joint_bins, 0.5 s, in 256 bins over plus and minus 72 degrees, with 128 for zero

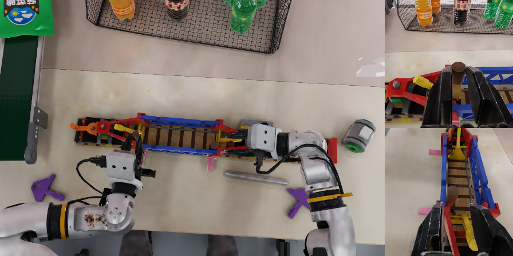R joints -40 -56 27 17 35 1 76, 305 -108 111, 7 87 -48, 100 -5 6, 25. L joints -51 65 -77 -46 -69 -9 77, 304 100 141, 97 -7 -24, -7 -100 1, 13. Camera 139 -29 850, 26 1 -97, 3 -100 0

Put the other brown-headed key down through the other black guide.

128 128 128 128 128 128 128 80 132 125 126 131 135 126 128 0
